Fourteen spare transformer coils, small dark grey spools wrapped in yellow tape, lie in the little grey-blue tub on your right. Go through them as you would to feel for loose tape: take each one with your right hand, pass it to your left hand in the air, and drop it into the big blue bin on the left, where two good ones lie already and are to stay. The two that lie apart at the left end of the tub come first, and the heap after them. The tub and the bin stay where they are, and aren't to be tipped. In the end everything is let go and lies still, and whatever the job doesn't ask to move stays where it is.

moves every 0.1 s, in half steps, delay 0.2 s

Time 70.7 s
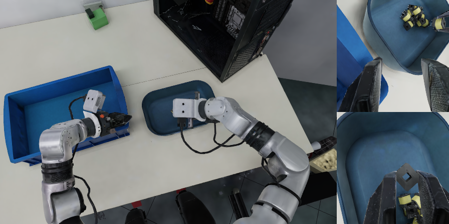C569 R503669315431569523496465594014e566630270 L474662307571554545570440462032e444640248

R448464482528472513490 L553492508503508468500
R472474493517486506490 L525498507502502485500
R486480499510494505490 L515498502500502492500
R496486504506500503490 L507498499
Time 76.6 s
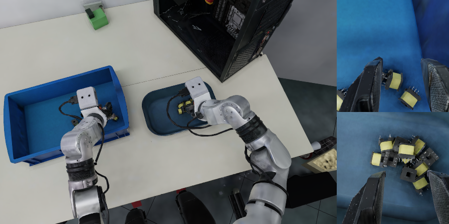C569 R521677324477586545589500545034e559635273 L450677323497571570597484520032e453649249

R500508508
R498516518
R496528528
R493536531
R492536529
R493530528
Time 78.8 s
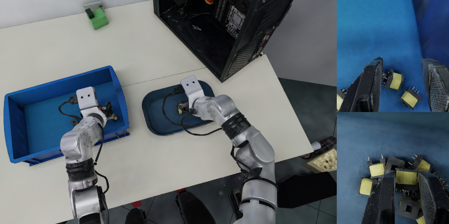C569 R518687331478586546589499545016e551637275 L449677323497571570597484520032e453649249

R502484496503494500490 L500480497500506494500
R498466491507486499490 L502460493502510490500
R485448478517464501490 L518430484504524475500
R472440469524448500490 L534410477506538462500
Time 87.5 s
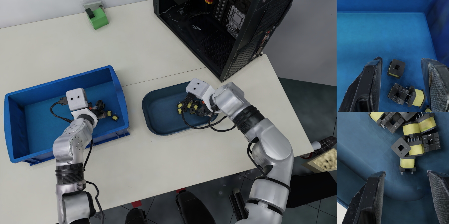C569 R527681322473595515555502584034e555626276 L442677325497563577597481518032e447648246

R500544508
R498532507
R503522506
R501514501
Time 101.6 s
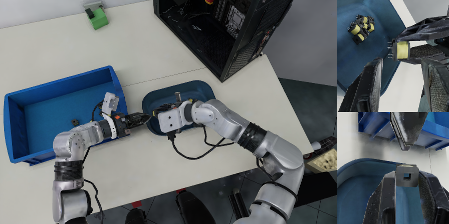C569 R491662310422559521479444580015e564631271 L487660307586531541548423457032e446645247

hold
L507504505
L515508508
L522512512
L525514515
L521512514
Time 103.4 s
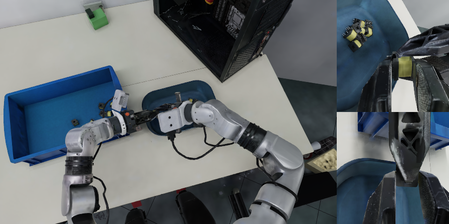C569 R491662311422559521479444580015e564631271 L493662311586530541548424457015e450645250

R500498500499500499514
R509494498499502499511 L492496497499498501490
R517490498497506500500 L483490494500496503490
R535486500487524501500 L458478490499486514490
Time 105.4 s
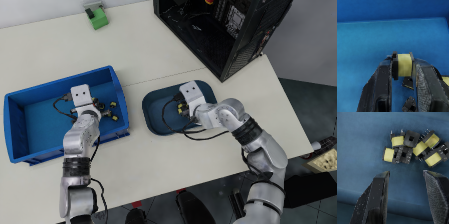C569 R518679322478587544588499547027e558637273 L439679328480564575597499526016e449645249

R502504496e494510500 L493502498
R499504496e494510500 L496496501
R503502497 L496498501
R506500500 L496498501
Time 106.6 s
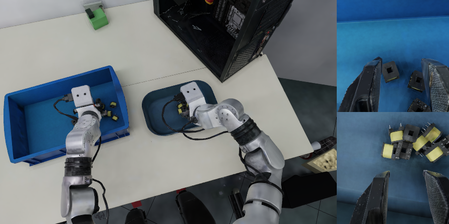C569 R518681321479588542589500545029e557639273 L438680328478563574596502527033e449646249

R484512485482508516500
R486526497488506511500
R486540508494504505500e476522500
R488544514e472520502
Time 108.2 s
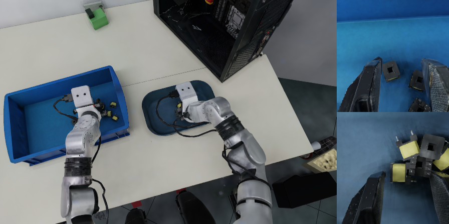C569 R513691324475590535592511538035e548641275 L438680328478563574596502527033e449646249

R499500501500498500465
R500500500500500500480
R500500500500500500484
R500500500500500500484
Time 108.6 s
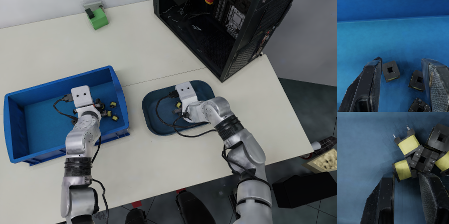C569 R512691324474590535592511539017e548640275 L438680328478563574596502527033e449646249

R500500500500500500484
hold
R501486499503494500490 L504482496500504494500
R500470497507488499490 L509464489500510489500
R492450491518468499490 L535444476500524473500
R484438485525454501490 L559434467500536462500
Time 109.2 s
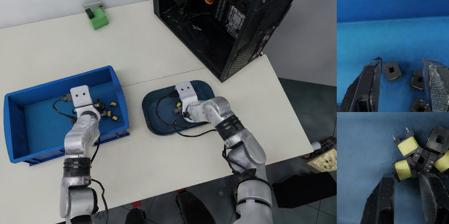C569 R513690325474590536591510541017e549640275 L437678327479563574596501527033e448645249

R471438478537436502490 L585440460499546452500
R466444472543428499490 L594450455499548449500
R459450470545422499490 L601464453500548446500
R455454471547422501490 L601466453500548446500
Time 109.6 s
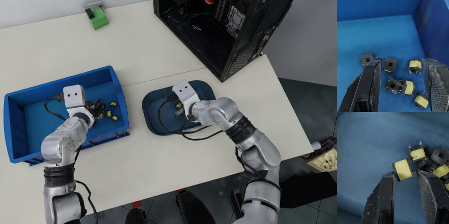C569 R510679323463583541576501565017e556637273 L446668322507565575598481507033e442643245

R453462470548420499490 L601468453500548446500
R455462471550420501490 L598468453500548446500
R455460471550420501490 L600472458500546446500
R456460473550422501490 L599474460498546448500
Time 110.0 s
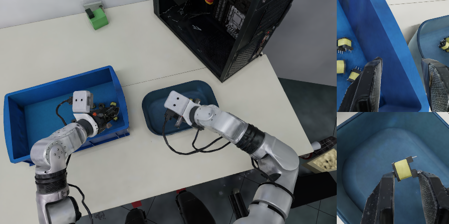C569 R502671317442571540538480590017e563634271 L463663314547558567586453481033e440643243

R461464476545428499490 L593484472498542450500
R467468482543436499490 L590490483498538453500
R475474490533454500490 L564494499500526467500
R478480491523466501490 L544498506500516479500
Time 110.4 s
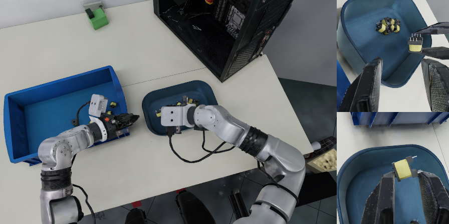C569 R494665312425561527495455589017e565632270 L480660307578540549560430462033e441644244

R489486500511484500490 L520500507499506490500
R497492503506494500490 L510498505500502494500
R503496506 L506494503
R503496506 L506492503
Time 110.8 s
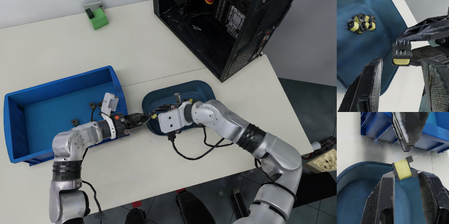C569 R490662310421558519479445581016e564633271 L486660307586531541549424457033e445644247

R503496506 L504492502
R503496506 L504492502
R501496504 L503492503
R501496504 L503494503
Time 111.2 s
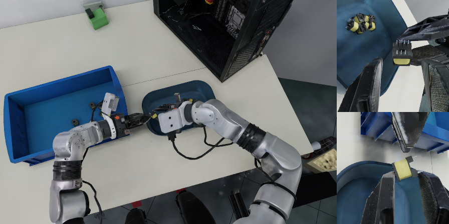C569 R491662310421558519478444580016e563633271 L487660307586531541548424457033e445644247

R500496503 L503494500
R501500501
hold
hold
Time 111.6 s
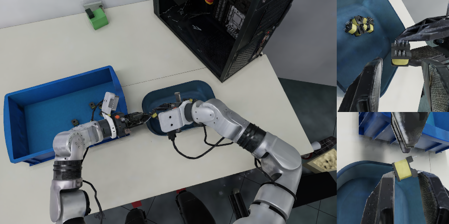C569 R491662310421558519479444580016e563633271 L487659308586530541547423457033e445643247

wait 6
L501504501
L504508502
L515512508
L525514512
L521514514
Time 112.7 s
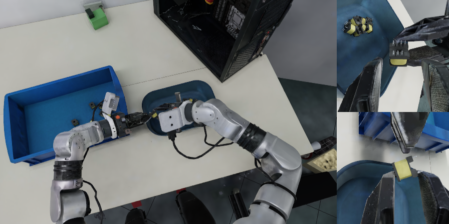C569 R491662310421558520479444580016e563633271 L488660308586529541547423456033e445644247

L514508512
L507504507
L504502504
L503500503501502501467
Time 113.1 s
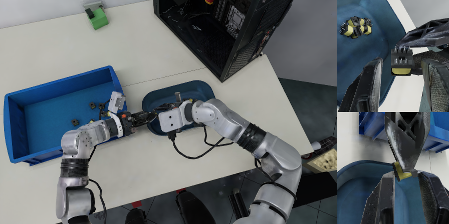C569 R491662310421558520479444580016e563633271 L491662309586529541546423457033e448645249

L503500503501502501467
L504500502501502501481
L503502503501500501486
L501500501501500501486
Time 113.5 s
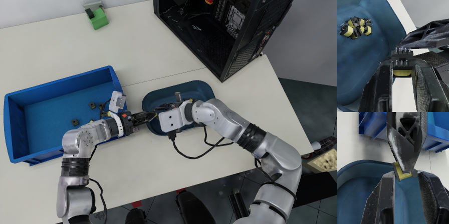C569 R491662310421558520479444580016e563633271 L491662309587529541546423457014e448644249

L501500501501500501486
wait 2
R499498499500500500514
R499498499500500500512
R509494498499502501509 L492498497500498503490
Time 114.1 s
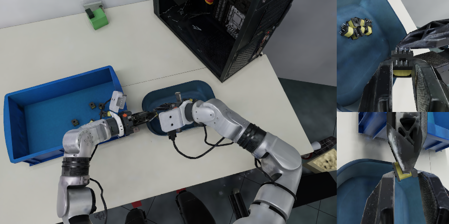C569 R491662311421558520479444580017e564633271 L491662310586529541547423456014e448644249

R518490499497506500500 L479494492
R538488500486524502500 L447492492498486513490
R550488501474538505500 L418496496498476521490
R556502505463558507500 L389504515500458541490
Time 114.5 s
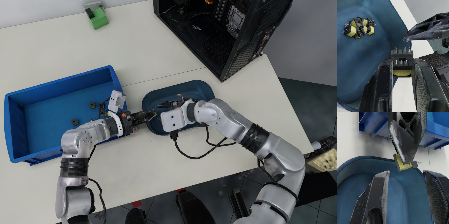C569 R493661310422558521481445581027e565632270 L489662309585532543550425457014e447644248

R553514511456570508500 L371512537502446555490
R553528516449578506505 L360520552501436564490
R553536519447578505505 L359528559501434567490
R554544521447580505500 L357534563501432569490
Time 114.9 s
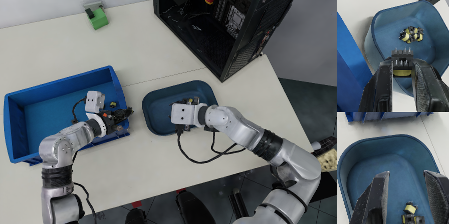C569 R502660312428560534508459591027e570629266 L473663312564549559574440470014e442643244

R551546521449578506500 L360540563503432571490
R553548519447578505500 L382558549500440562490
R552548518447578505500 L402568535500448554490
R545548513452572506500e471536513 L435558518501466537490
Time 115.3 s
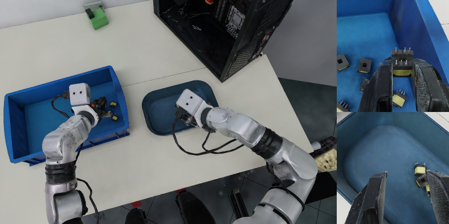C569 R510667317445570546552486584032e569630267 L451668323514564575597476503014e444642247

R538546512456566505500e470540511 L456548505499478525490
R527540505469548504500 L473530497499488514520
R520532504477534502500 L486518497498494507520
R510520499487518501500 L492508497498498504515
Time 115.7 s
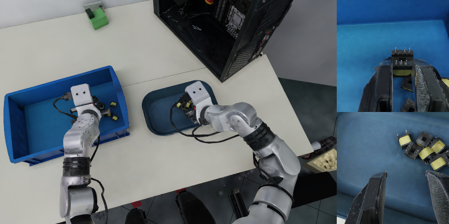C569 R518676320464582545585510551032e564637270 L439678329481563575597499526016e449645249

R501510499493508501500 L493508495
R500504497 L494506497
R497502497 L494504497
R496502496 L494504497
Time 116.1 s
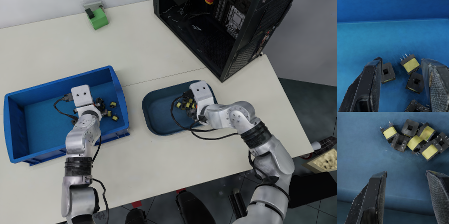C569 R520679321470585543591513540032e562639270 L439679329479563575596500528032e450646249

R496502496 L497502497
R496502496
hold
hold
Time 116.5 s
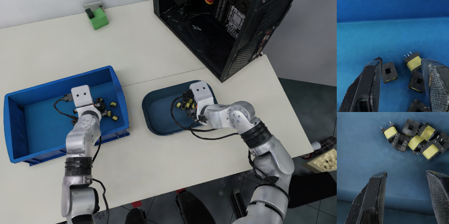C569 R520679321469585542591513539032e562639270 L438680328478563574596501528032e450646249

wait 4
R495504507505484493500
R488508514509468489500
R489512524515452478500
R489518526517446474500
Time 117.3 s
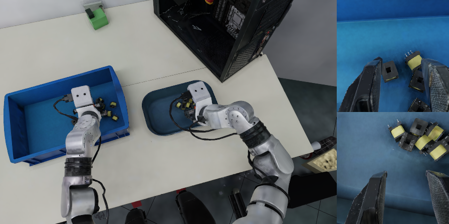C569 R518679321466585541588513545032e561638271 L438680328478563574596501527032e449646249

R489520529518440472500
R490522531520440471500
R496516528518450475500
R498514524514460479500
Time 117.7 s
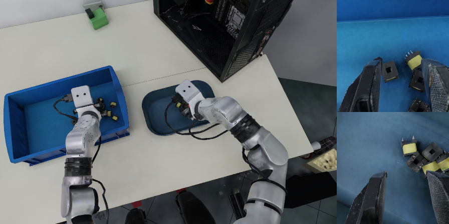C569 R513681324463585537569499573032e557634274 L438680328478563574596502527032e449646249

R495522524509478489500
R489534526507490493500
R490534525
R500532527503502494500
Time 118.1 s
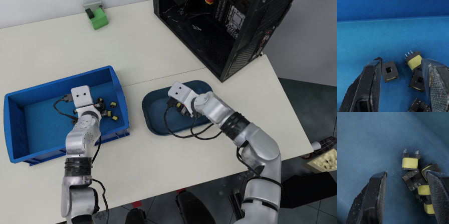C569 R510685327462586534551489586032e552633276 L438680328478563574596502527032e449646249

R502522520
R505514520
R505500517
R505500512
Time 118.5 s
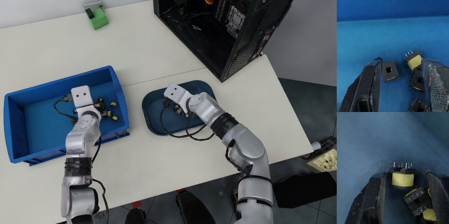C569 R508691329462586533550489586032e546636276 L438680328478563574596502527032e449646249

R508498509
R507498507
R507496507
R508496506
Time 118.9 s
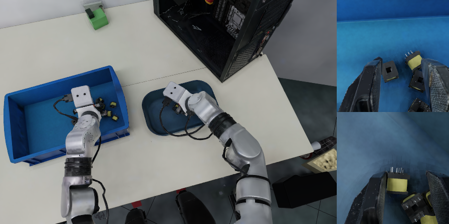C569 R507691331462586534551489585032e544636277 L438680328478563574596502527032e449646249

R507498505
R504498504
R503498503501502499468
R501500501500502500468
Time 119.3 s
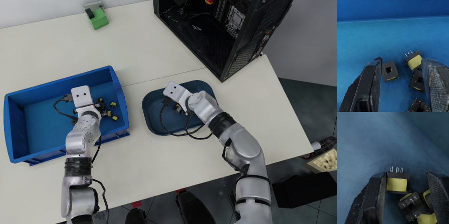C569 R508691331463586535550487585032e544636277 L438680328478563574596502527032e449646249

R497500500500500503483
R500500500500500503486
R497500500500500503486
R499502499500500500486
